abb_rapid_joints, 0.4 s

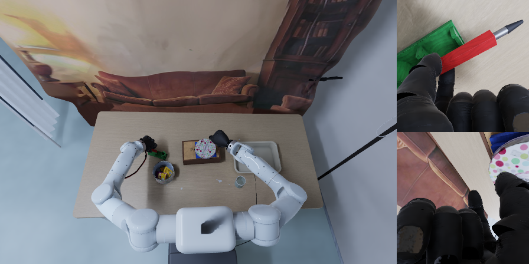R joints -53 -42 33 -93 -68 -9 -2, 545 -107 172, 18 39 -90, -79 -49 -37, 32, tips 5 -128 190, 5 -168 193, -6 -135 119, 4 -134 105, 26 -135 103. L joints 41 -39 -24 -64 46 -25 -10, 544 309 58, -25 -26 -93, 94 -29 -17, 10, tips 24 141 186, 22 163 182, -2 143 106, 14 142 90, 39 133 86. Camera -103 27 1410, 50 -2 -87, -4 -100 0
T_ROB_R: MoveAbsJ [-52.7,-42.2,33.5,-93.0,-68.1,-9.3,-2.1], vmax, fine, tool0;
T_ROB_R: g_MoveTo 32.2;
T_ROB_R: Set_thumb [5.3,-127.9,190.3];
T_ROB_R: Set_index [5.1,-168.1,192.7];
T_ROB_R: Set_middle [-5.5,-135.5,118.7];
T_ROB_R: Set_ring [4.1,-134.5,104.9];
T_ROB_R: Set_little [25.6,-135.2,102.7];
T_ROB_L: MoveAbsJ [40.9,-38.6,-24.0,-64.1,46.4,-25.3,-10.0], vmax, fine, tool0;
T_ROB_L: g_MoveTo 9.6;
T_ROB_L: Set_thumb [23.6,140.9,186.4];
T_ROB_L: Set_index [22.2,162.6,181.9];
T_ROB_L: Set_middle [-1.5,142.6,105.9];
T_ROB_L: Set_ring [14.1,142.4,90.0];
T_ROB_L: Set_little [39.4,133.2,85.9];

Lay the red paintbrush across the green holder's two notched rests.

T_ROB_R: MoveAbsJ [-54.2,-40.9,32.6,-90.8,-72.3,-7.9,-9.5], vmax, fine, tool0;
T_ROB_R: g_MoveTo 35.1;
T_ROB_R: Set_thumb [6.1,-128.7,189.9];
T_ROB_L: g_MoveTo 1.3;
T_ROB_L: Set_thumb [23.5,141.1,186.4];
